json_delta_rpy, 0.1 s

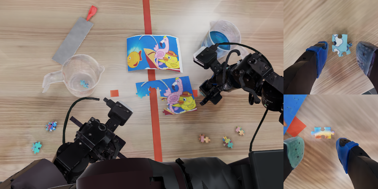R 299 -141 17, 16 14 -98, 69 -73 1, 33. L 160 143 15, 16 -14 -98, -63 -77 0, 30. Camera 2 199 853, 31 -18 -93, -6 -98 17

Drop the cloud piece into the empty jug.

{"right": {"position": {"x": -5.7, "y": 0.1, "z": 5.8}, "rotation": {"roll": 0.0, "pitch": -0.1, "yaw": -3.2}, "grip": 0.43}, "left": {"grip": 0.31}}
